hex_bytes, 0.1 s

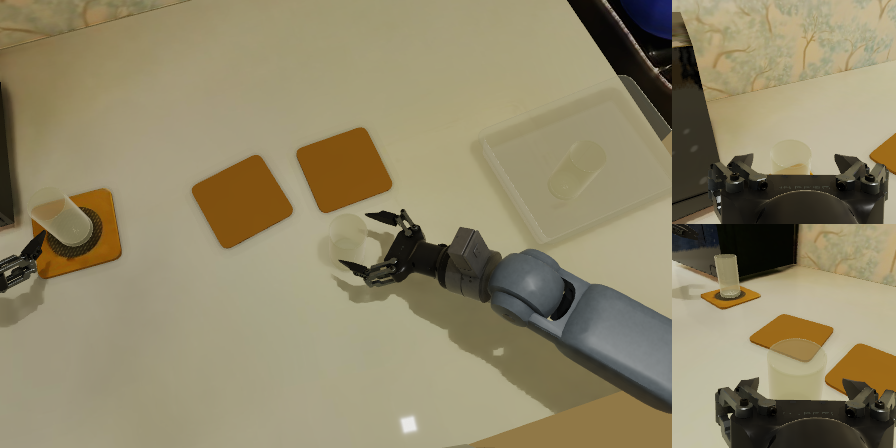R 30 887 344, -77 47 42, 48 0 88, 90. L -479 796 324, 13 47 87, 99 0 -15, 89. Camera 976, 0 92 38, 100 0 0

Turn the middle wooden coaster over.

84680473080080080021B800800800800800800209
